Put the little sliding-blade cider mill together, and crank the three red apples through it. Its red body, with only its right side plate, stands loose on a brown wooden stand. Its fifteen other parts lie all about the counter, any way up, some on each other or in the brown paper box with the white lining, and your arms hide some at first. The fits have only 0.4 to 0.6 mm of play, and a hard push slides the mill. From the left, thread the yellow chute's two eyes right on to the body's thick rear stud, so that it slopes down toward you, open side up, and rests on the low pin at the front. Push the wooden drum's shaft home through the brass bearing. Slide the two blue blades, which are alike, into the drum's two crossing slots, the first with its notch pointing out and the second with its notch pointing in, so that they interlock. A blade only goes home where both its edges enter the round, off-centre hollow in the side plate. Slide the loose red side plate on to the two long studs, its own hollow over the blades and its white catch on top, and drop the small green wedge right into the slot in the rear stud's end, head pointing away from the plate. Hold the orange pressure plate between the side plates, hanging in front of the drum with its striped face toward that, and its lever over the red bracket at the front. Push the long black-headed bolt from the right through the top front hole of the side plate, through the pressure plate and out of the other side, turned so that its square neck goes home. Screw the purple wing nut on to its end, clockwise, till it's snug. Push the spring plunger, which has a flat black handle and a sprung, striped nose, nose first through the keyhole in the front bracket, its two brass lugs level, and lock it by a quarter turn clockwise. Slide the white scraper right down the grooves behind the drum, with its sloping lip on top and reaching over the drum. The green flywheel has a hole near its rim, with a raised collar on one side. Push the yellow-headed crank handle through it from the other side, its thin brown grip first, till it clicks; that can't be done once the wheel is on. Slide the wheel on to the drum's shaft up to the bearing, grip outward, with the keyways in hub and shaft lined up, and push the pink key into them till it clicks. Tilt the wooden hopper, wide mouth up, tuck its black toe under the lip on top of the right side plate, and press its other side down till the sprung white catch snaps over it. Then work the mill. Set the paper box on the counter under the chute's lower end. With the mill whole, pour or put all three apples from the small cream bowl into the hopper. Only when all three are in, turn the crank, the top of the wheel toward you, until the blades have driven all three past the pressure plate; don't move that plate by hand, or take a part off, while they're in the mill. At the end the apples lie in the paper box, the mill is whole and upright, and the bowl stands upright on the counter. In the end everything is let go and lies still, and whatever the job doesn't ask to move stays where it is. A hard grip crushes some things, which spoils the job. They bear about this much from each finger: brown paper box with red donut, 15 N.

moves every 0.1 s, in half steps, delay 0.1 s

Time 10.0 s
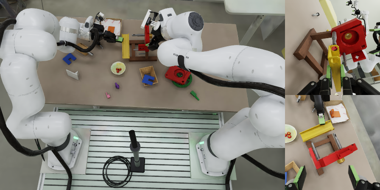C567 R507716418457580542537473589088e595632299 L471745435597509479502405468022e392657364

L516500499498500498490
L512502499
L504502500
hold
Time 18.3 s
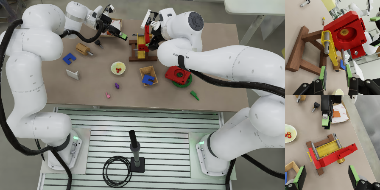C567 R507716418457580542537473589088e595632299 L475741436586522454499411454046e395662368

L436500505519532513519
L434504505519534513510
L432506507519534511512
L432510509517532511500
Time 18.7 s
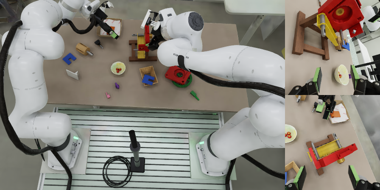C567 R507716418457580542537473589088e595632299 L460742437569538438493419442066e394667372

L430512507517532511500
L428512509519534511500
L428514509519534513500
L428516509519532513500
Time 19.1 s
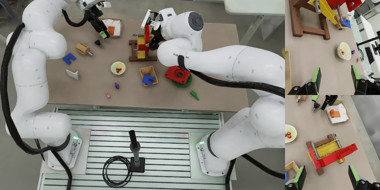C567 R507716418457580542537473589088e595632299 L448744438552550431485426435068e394673376

L432516507519532511500
L430516507519532511500
L430516505519534513500
L432518505519534513500
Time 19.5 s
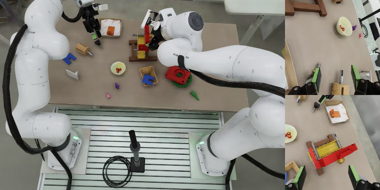C567 R507716418457580542537473589088e595632299 L434747439531563429474433430068e396675377

L438516501519532511500
L446514501516528509500
L460510498512518507500
L468508497510516508500
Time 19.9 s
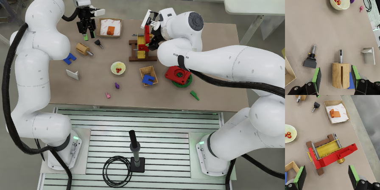C567 R507716418457580542537473589088e595632299 L422750440511573432464439429068e398671374

L470508497510516506500
L472506497510516506500
L478504497508512506500
L482504497506508504500
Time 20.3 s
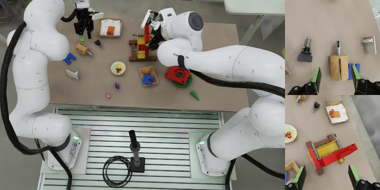C567 R507716418457580542537473589088e595632299 L417751439501577437458443430068e399666371

L484504499506508504500
L482504499506510504500
L482504497506510506500
L484504497506508504500
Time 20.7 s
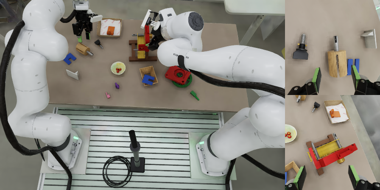C567 R507716418457580542537473589088e595632299 L414752438494580440454444431068e399663368

L488502499504504502500
L494500500
hold
hold
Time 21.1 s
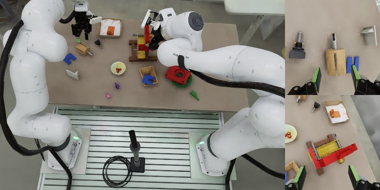C567 R507716418457580542537473589088e595632299 L413752438492581442454445430068e399661367

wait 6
L498508496
L498514490
L497526480
L497526476
L497522478
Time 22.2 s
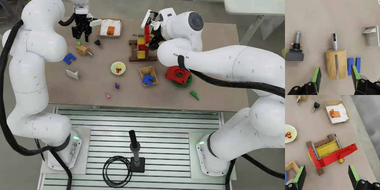C567 R507716418457580542537473589088e595632299 L412756436492581441454445431068e399661366

L497514486
L497512488
L498512490
L497512488
